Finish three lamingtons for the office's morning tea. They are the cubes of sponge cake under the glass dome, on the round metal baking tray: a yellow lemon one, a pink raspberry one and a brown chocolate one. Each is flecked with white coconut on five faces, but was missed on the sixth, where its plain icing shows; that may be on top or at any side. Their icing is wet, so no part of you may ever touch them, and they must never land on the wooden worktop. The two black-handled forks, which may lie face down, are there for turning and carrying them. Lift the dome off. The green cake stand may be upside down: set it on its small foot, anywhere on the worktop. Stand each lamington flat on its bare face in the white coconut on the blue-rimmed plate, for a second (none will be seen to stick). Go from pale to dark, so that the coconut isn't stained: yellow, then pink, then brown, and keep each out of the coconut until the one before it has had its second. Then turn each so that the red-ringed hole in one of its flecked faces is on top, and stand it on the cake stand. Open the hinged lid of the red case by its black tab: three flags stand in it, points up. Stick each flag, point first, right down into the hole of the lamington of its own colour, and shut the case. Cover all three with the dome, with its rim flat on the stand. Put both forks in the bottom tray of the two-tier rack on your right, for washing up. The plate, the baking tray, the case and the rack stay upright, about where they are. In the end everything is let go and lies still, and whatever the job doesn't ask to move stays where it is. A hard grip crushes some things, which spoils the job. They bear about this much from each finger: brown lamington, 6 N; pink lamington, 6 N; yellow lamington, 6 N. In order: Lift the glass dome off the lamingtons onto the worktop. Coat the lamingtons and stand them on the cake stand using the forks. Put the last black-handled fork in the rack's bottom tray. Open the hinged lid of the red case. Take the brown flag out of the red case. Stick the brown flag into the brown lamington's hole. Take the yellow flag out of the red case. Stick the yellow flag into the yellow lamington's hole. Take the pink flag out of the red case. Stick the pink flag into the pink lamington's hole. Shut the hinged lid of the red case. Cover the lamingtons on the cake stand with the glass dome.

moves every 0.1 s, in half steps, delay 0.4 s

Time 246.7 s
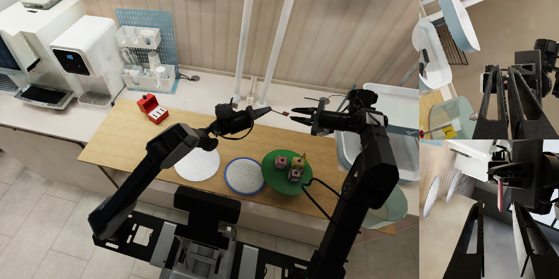C555 R570640377418530548462534414022 L555643386592484535498407463003

hold
R486502504
R473506509
R469506508
R465506507
R475504507
R482502503
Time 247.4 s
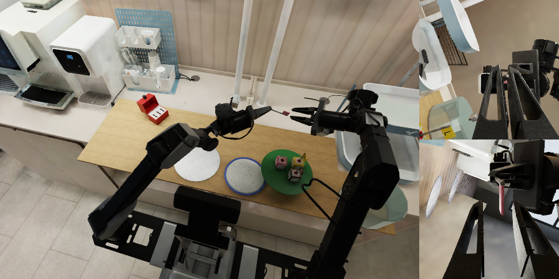C555 R570640378418530549461533414022 L556642386592484535498407463003

R488500501
R492498500
R494498500
R494498500
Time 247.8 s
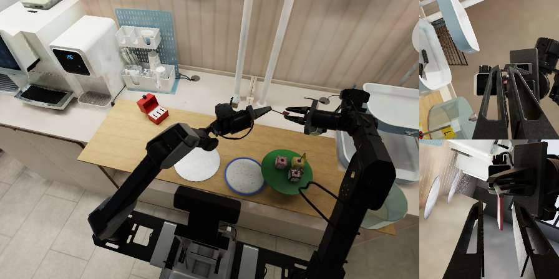C555 R565642380418529548462533414022 L556642386592484535498407463003

R494498500
R494498500
R496498499
hold
R500500500500500500478
